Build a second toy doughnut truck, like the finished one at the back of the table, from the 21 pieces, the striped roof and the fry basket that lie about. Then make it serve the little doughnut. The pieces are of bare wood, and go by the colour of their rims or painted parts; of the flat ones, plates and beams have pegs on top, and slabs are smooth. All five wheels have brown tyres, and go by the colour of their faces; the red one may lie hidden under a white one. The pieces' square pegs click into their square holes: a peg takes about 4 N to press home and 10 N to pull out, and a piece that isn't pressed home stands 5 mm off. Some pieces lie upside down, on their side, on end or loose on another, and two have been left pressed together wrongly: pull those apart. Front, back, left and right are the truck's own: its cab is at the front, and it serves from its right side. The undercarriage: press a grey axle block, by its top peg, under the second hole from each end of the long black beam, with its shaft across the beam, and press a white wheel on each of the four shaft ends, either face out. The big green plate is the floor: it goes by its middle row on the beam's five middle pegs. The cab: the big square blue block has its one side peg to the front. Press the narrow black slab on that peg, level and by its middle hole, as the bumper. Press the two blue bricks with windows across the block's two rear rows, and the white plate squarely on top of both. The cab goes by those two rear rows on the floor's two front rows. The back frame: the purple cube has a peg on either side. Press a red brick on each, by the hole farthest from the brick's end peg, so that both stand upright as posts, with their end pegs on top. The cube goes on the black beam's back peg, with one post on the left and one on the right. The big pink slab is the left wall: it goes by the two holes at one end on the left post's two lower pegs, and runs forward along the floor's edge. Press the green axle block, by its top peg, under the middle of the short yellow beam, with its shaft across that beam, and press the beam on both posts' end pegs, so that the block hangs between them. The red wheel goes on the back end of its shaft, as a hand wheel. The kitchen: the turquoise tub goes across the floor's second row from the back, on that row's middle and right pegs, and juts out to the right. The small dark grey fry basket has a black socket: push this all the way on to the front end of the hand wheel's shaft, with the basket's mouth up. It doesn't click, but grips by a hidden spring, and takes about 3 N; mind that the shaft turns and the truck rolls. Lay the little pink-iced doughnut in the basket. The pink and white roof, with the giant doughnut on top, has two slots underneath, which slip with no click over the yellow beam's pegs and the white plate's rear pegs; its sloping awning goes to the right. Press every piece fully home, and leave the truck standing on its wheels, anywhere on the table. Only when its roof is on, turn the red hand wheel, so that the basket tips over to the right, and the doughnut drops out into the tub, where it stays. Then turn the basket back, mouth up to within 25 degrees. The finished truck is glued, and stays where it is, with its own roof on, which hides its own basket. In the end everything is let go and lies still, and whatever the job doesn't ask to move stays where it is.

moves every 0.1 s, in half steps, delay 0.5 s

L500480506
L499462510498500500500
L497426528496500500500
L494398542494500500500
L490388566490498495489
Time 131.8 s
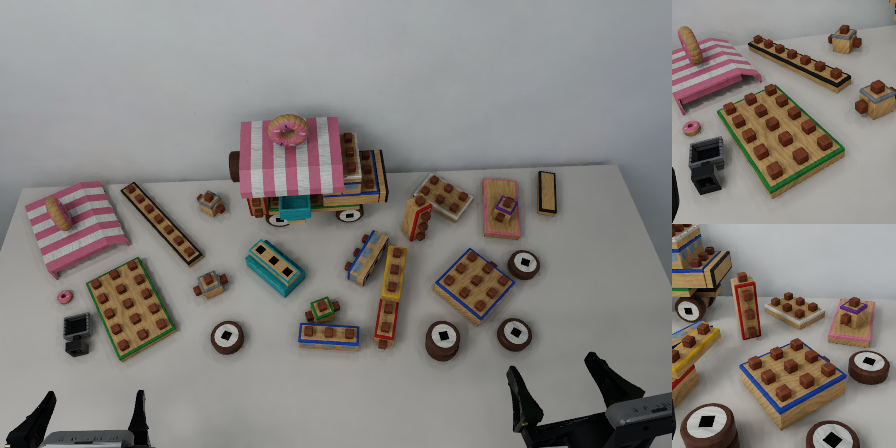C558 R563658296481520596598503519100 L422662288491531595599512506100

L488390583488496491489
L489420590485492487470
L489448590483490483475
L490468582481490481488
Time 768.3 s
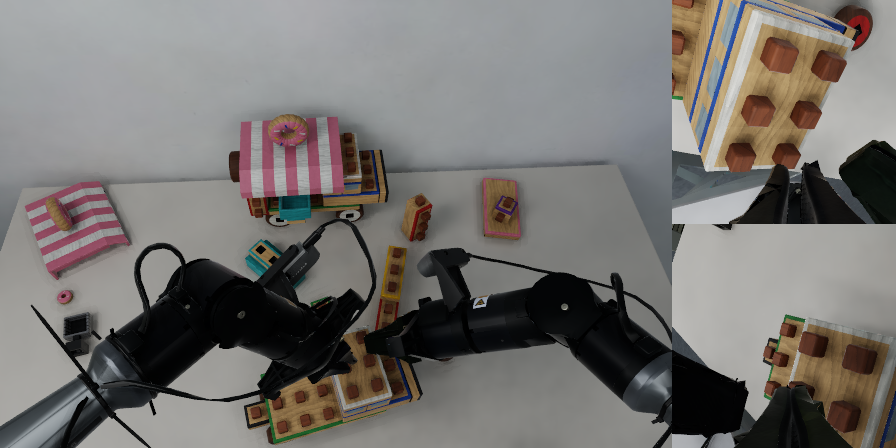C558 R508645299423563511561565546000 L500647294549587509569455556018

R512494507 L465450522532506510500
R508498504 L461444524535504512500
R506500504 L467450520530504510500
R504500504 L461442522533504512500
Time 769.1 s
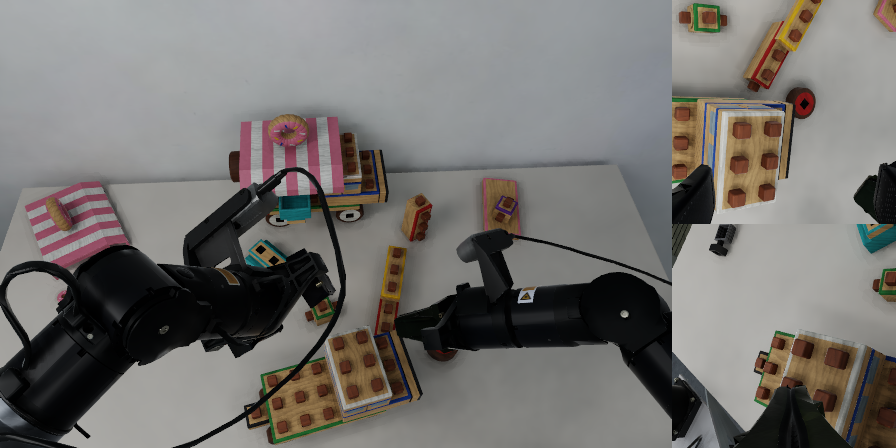C558 R515637300425563520563559550000 L487626304542581541577444531069

R504500504 L455438514531500512500
R504500504 L451434511531498512500
R504502504 L447432509531498514500
R504502504 L448434507531496514500
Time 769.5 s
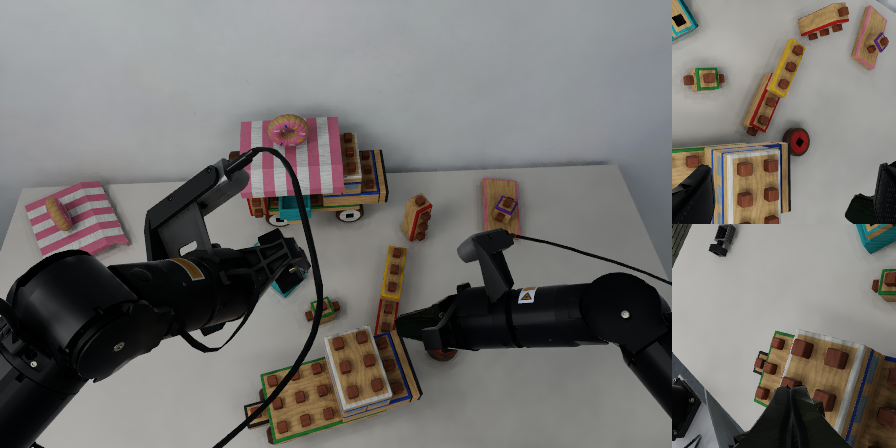C558 R515637300425563520563559550000 L480616307539575554580444521069

R504500504 L446432505531496514500
R504500504 L444432503531494514500
R502502504 L444430501531494514500
R502502504 L440430499531494514500
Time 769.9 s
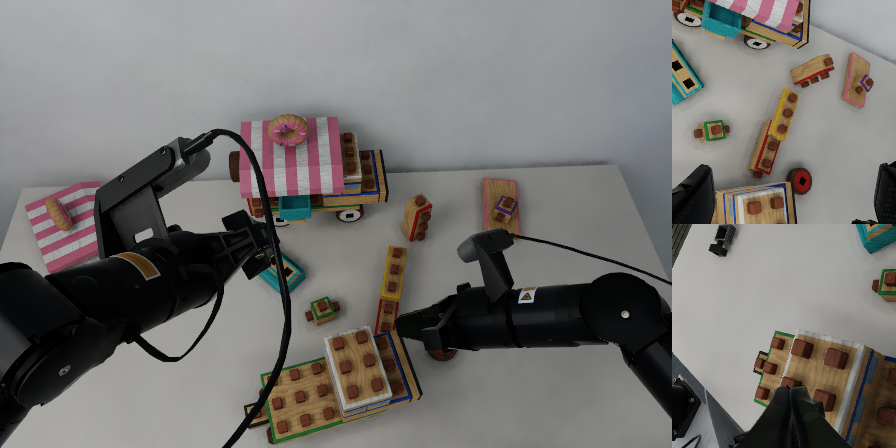C558 R515637300425563520563559550000 L473605309534566567583445512069

R502500504 L438432497531492516500
R502500504 L438434495531492518500
R502500504 L436442497529494528500
R502500504 L436450499526494535500
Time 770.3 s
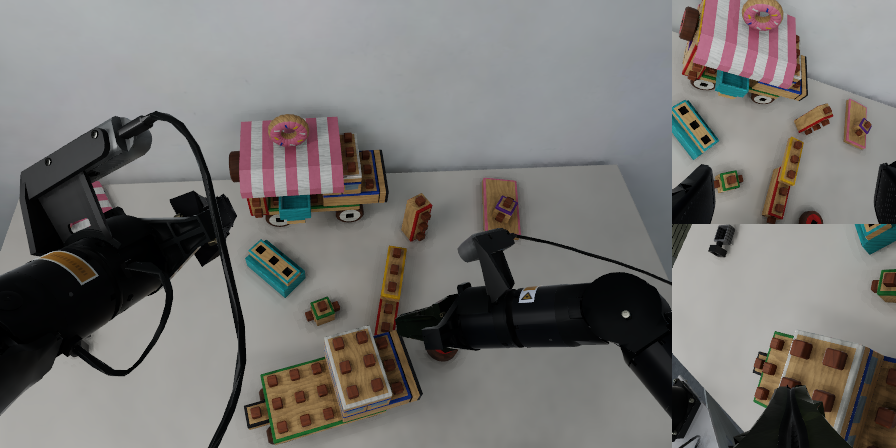C558 R515637300425563520563559550000 L463594310528556578586449506069

R502500504 L454476508518500545500
R502500502 L467500516511502549500
R502502502 L487524523501508550500
L501544528495510552500
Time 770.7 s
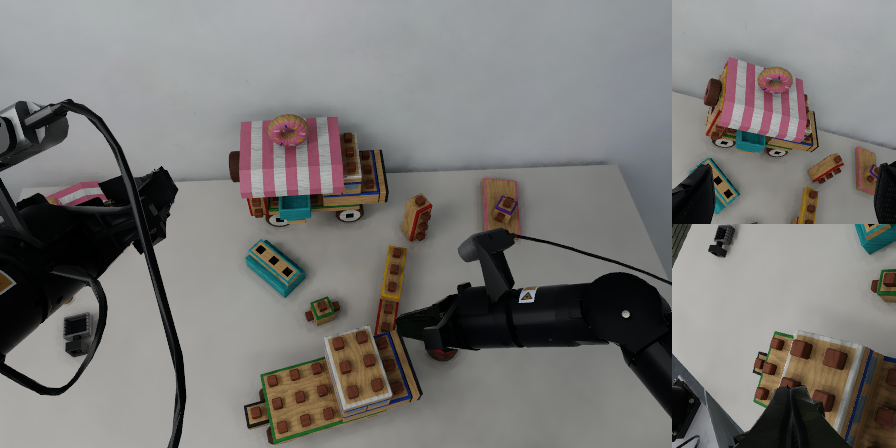C558 R515637300425563520563559550000 L453583309520544588589455502069

L508556532489512551500
L512564535487514551500
L514568535485516553500
L514572535483516553500
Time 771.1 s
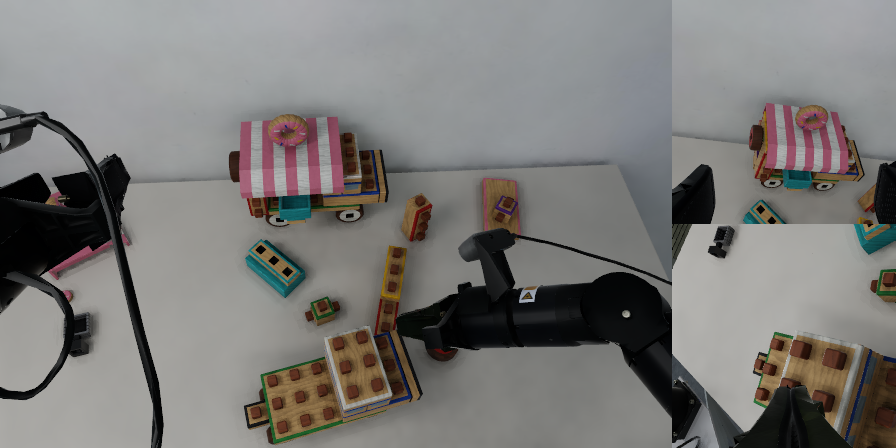C558 R515637300425563521564559549000 L445580310511540591597477499069

L512570533483516551500
L508570532483516551500
L506572530481518549500
L504572528481518549500
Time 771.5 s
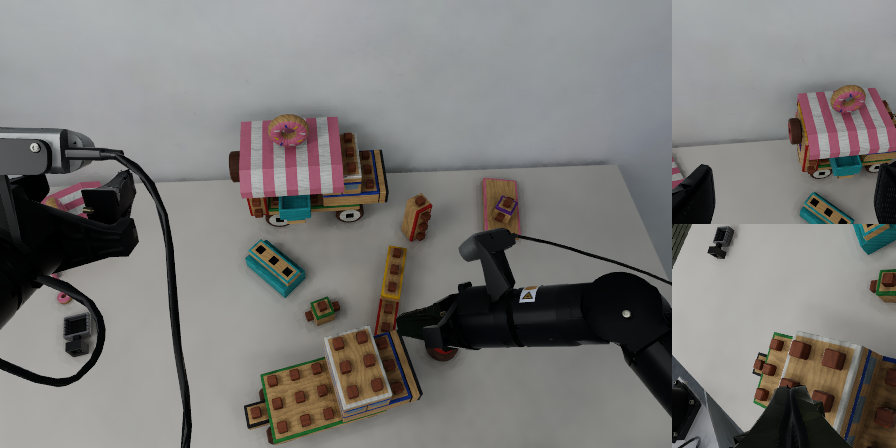C558 R515637300425563521564559549000 L446588313505547588599505491069

L505572526481520549500
L507572524479522547500
L503572524479522547500
L501572524479522547500
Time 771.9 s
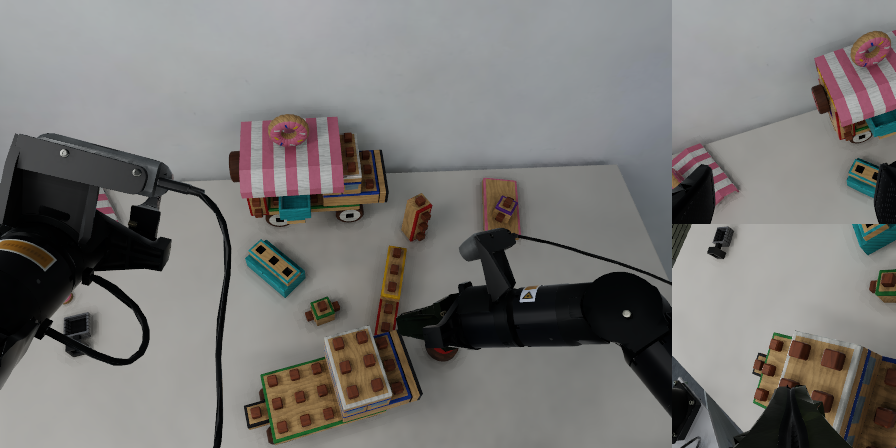C558 R515637301425563521564559549000 L446596317500554584595527483069

L503572520480522545500
L501572520478524545500
L499570518478524543500
L497570516478526543500
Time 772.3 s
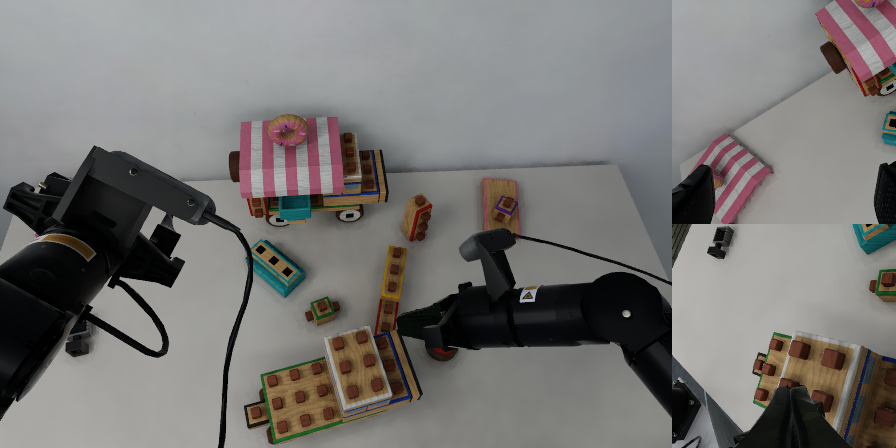C558 R516637300425563521564559549000 L446606320494561579583547470069

L497572514476526541500
L495572514476526541500
L495572512476526541500
L495572510474528541500
